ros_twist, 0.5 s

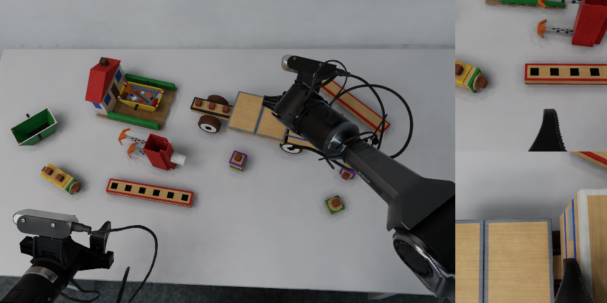R 414 -110 137, 47 -15 -87, -30 -96 1, 31. L 171 274 172, 75 -11 -65, -17 -99 -3, 56. Camera 1 -6 849, 41 6 -91, 1 -100 -6

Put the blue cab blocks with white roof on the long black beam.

right_twist: {linear: {x: 0.002, y: 0.015, z: -0.001}, angular: {x: 0.00, y: 0.00, z: 0.01}}
right_gripper: {position: 0.000}
left_twist: {linear: {x: 0.000, y: 0.000, z: 0.000}, angular: {x: 0.00, y: 0.00, z: 0.00}}
left_gripper: {position: 0.057}
